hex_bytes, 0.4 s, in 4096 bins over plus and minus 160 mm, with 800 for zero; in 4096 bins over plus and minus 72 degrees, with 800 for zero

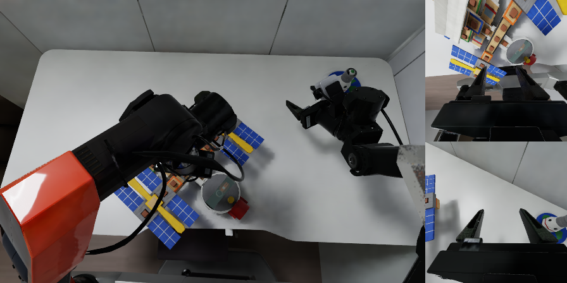R 236 569 317, -39 48 79, 87 -11 49, 72. L -52 516 106, 1 100 0, 99 -1 -14, 60. Camera 690, 0 95 32, 100 0 0

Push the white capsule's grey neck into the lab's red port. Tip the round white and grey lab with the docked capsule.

5F7CBB86868591B8F53DC87F8A7A0F80280347E5D7
